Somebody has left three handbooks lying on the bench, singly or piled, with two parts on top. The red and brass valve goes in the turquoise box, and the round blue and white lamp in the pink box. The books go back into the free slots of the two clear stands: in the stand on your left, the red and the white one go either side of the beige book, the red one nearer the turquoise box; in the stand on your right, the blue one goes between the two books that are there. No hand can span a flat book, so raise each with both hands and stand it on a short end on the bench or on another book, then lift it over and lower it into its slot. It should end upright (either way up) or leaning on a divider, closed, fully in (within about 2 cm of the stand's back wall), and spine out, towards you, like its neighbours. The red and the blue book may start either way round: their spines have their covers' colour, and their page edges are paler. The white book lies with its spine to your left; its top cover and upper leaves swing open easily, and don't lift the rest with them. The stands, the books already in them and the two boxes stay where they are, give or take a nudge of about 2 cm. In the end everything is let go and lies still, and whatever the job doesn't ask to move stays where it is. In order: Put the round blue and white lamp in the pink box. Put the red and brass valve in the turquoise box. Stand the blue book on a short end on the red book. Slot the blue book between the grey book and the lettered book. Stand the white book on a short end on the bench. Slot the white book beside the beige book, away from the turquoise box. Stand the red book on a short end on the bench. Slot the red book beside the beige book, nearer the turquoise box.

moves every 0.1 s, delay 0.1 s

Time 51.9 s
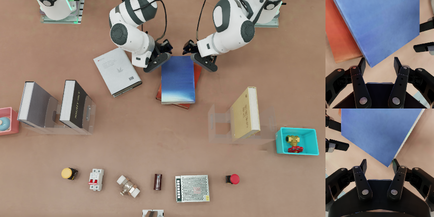C572 R502748396546585526421553468060e399613426 L528746394452585524420447528060e604598435

R521456524505501497500 L479456524507503503500
R521454527505501497500 L479453527508503503500
R521451530505501497500 L480451530508503503500
R522450531505501496500 L482450531508503502500
R522450531505501496500 L483450531508503502500
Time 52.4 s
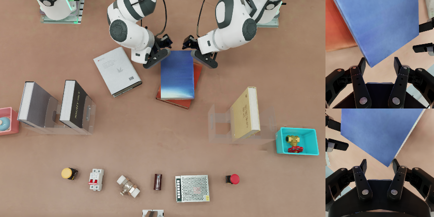C572 R501742401545584531421553470060e397610429 L527741399451582529420444524061e606596440

R522449530506502496500 L484449530508503502500
R522449528506502495500 L484449527508503502500
R522448527507503495500 L484449525508503502500
R526446521507503495500 L482446519509503502500
R530444516508503495500 L479444514509502502500
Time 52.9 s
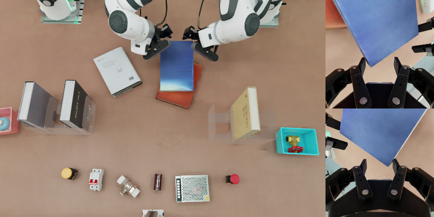C572 R501733409543582537421554472060e394606433 L527732406451579537421442519061e610593447

R529444507508503495500 L479444507510502502500
R528444499509503495500 L478444501510502502500
R530448490509503495500 L477449492511502502500
R533453484508503495500 L475453486511501502500
R534456480508503495500 L476456482511501502500
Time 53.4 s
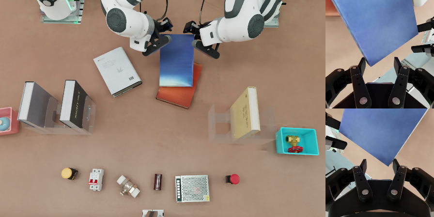C572 R501722409543579544420556478060e391603435 L527721407451574546421440513061e612592450

R533458479507503495500 L476458481511501502500
R532460477507502496500 L477461480512502502500
R532462476508502496500 L477463479512502501500
R531464475508502496500 L478465477512502501500
R531466473508502496500 L479467476512501501500
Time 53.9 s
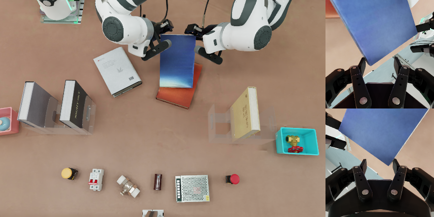C572 R501712402544575550420558483060e390604432 L527711399450568553422438506061e613593446

R530467472508503496500 L480469475512501501500
R529469471508503496500 L481470474512501501500
R529470470507503496500 L482472474511502500500
R528472469506502497500 L483474474510502500500
R527474469504502497500 L483476474508502499500
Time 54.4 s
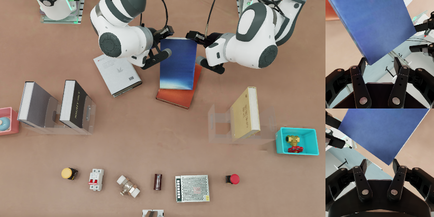C572 R501705393545570556421560489060e390608426 L527704389449561560423436499061e612596436

R526476469503502497500 L484478475506502499500
R526478469502503497500 L485480474504502499500
R526479469502503497500 L486481474503501499500
R525480469501503497500 L486483474503501499500
R525482468501502497500 L487484474503501498500
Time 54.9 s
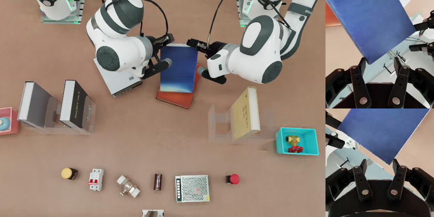C572 R501701382545568558421560490060e391613421 L527699379449558563423436497060e612600428

R524484468501502497500 L488486473503501498500
R523486467501502497500 L489489472503501498500
R522488466501503497500 L490491471502501498500
R521491467501503498500 L491494472502502498500
R521493474501503498500 L491496479502502497500
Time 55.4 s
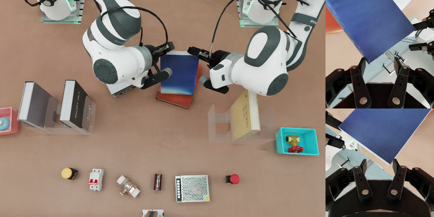C572 R501697372545568558421561490060e392618415 L527696368448557563424435497060e611603422

R520496477501503498500 L492498482502502497500
R520497480 L493500484502501496500
R520498481 L494501486502501496500
R520499486 L494502490502501496500
R519500488 L494503492501501496500
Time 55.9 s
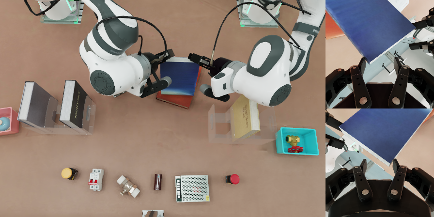C572 R501696364546567558422562491060e393624411 L527694361448557564425434497060e611607417

R518501489 L494503492501501496500
R517501489 L495503492501501496500
R517501490 L495504493501501495500
R517501490 L495504493502501495500
R517501491 L495504493502501495500
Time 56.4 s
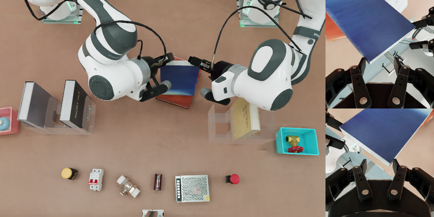C572 R501696361547567558422562491060e394626409 L527694358447557563425434496060e611608415

R517501493 L496504495502502495500
R517501495 L496505497501502496500
R517501498 L496505499501501495500
R517501499 L496505501501501495500
R517501500 L496505502501501495500
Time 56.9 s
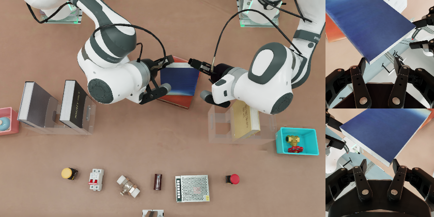C572 R501696359547567558422562491060e395628408 L527694356447556564425434496060e610610413

R517501500 L496505502501501495500
R517501500 L496505502501501495500
R517501500 L496505502501501495500
R517501500 L496505502501501495500
R517501500 L496505502501501495500
R517501500 L496505502501501495500
R517501500 L496505502501501495500
R517501500 L496505502501501495500
R517501496 L496504497501501495500
R516500491 L495504492501501495500
R516500487 L495503488501501495500
R516499484 L495503486501501495500
R509499489 L501502489502501495500
R501498493 L506502494502502496500
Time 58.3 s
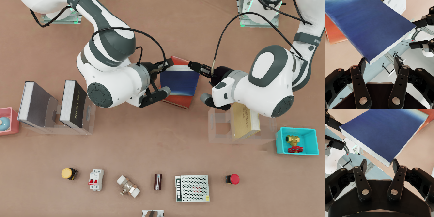C572 R501696355547567558422562491060e395631407 L527694353447557563425434497060e610611411

R490497498 L514500498502502495500
R478495502 L522499500502502495500
R478485503501503502500 L528489503500502495500
R480474505501505503500 L533478505498503494500
R489472507502511506508 L542476510493505493500
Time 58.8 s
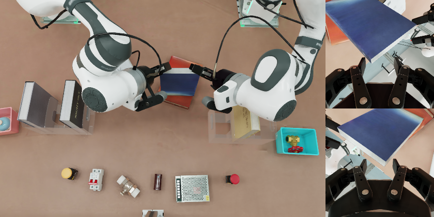C572 R498697352548567557422562492059e394631406 L528693351446556563426433496060e611612411

R496476509503518509508 L549477516487506491500
R501483511505523511507 L556480522483507489500
R502490512506525513500 L559484527482507488500
R501493512506525514500 L560488529481506488500
R501494511506526514500 L560491529480505489500
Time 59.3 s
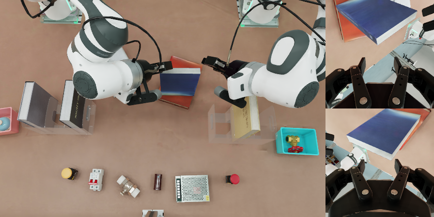C572 R500691351553571547417555510067e392623411 L539686352452567557424436511060e614605420

R501494510505526513500 L561493529480505489500
R500494509505526513500 L562494529480505490500
R499494509505527513500 L562493529480505490500
R499493508505527513500 L561493528480505490500
R499494508505527513500 L561493528480504490500
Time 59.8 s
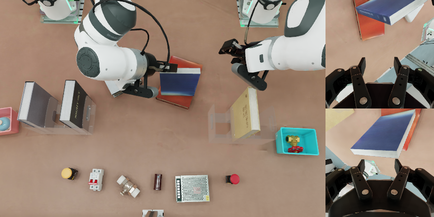C572 R505691352554577534417542538067e392616418 L554682357460581542422445531060e618595439

R498495507505526514500 L561492528480504490500
R497497506505526514500 L549495524485503491500
R496498505504526515500 L537498520491501492500
R496499504503526515500 L527501515495500493500
R495499504503526515500 L521504510498500494500
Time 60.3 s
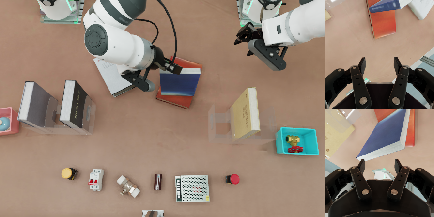C572 R509690352552582522429528564067e395613423 L566678363465589528422455543060e621590457

R496498504503526515500 L519505507498500494500
R495498503503526514500 L519504506499500494500
R496497502503526514500 L519503506499500494500
R496497501503526514500 L519503506499500494500
R497496500503526514500 L518503506499500494500
